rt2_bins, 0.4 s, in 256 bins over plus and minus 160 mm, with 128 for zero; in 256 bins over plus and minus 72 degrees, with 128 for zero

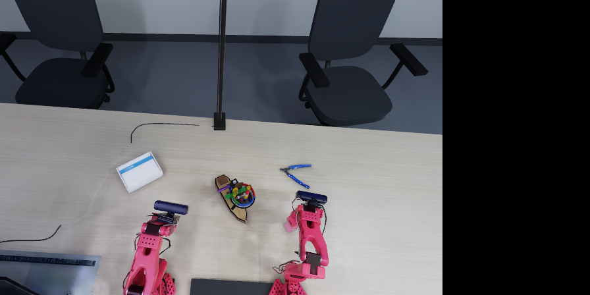R 195 -226 50, 16 -3 -99, -45 89 -10, 18. L 163 176 94, 47 -3 -88, -15 -99 -4, 18. Camera -105 24 878, 57 0 -82, 4 -100 3

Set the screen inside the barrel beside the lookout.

0 128 129 122 130 144 128 216 128 128 128 128 128 128 217
